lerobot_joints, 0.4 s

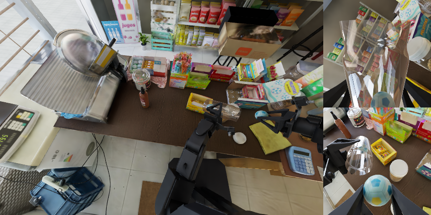R joints -52 30 75 -142 -41 -64 70, 330 -32 315, 55 53 -64, 58 -80 -17, 41. L joints -2 -23 -15 116 -37 -21 7, 394 98 239, 76 -65 3, -31 -39 -87, 71. Camera 154 397 755, 43 -1 -90, 1 -100 2
{"right_j1.pos": -51.7, "right_j2.pos": 30.3, "right_j3.pos": 75.2, "right_j4.pos": -141.9, "right_j5.pos": -41.1, "right_j6.pos": -64.2, "right_j7.pos": 70.1, "right_grip.pos": 41, "left_j1.pos": -2.2, "left_j2.pos": -22.6, "left_j3.pos": -14.6, "left_j4.pos": 115.7, "left_j5.pos": -36.7, "left_j6.pos": -21.1, "left_j7.pos": 7.0, "left_grip.pos": 71}

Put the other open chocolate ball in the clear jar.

{"right_j1.pos": -48.9, "right_j2.pos": 26.1, "right_j3.pos": 74.9, "right_j4.pos": -139.8, "right_j5.pos": -43.6, "right_j6.pos": -59.8, "right_j7.pos": 64.9, "right_grip.pos": 36, "left_j1.pos": -2.2, "left_j2.pos": -22.6, "left_j3.pos": -14.6, "left_j4.pos": 115.7, "left_j5.pos": -36.7, "left_j6.pos": -21.1, "left_j7.pos": 7.0, "left_grip.pos": 30}
